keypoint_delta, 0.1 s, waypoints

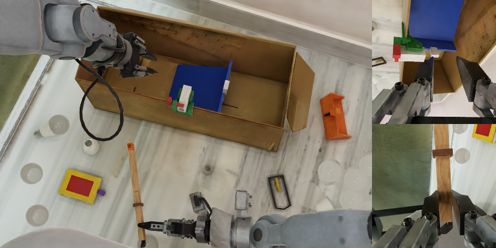R -96 1013 79, -96 25 9, 25 97 5, 16. L -72 897 420, 44 88 18, -3 -19 98, 27. Camera 1211, 0 95 30, 100 0 0

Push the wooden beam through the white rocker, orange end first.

R516501511514472563499444559 L500500500500499504500501495
